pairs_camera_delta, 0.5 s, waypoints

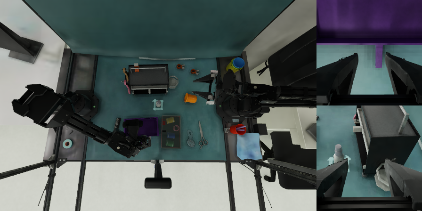R 175 -90 593, -92 -12 36, 15 -99 6, 45. L -112 190 693, 0 6 100, 100 -7 1, 34. Camera 783, 1 -21 -98

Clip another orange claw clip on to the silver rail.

R: position x=+57 y=-99 z=+119 rotation rx=-1.6 ry=+33.3 rz=+5.1 grip=-1 | L: position x=-76 y=-130 z=-88 rotation rx=-15.2 ry=+20.0 rz=-20.6 grip=+1
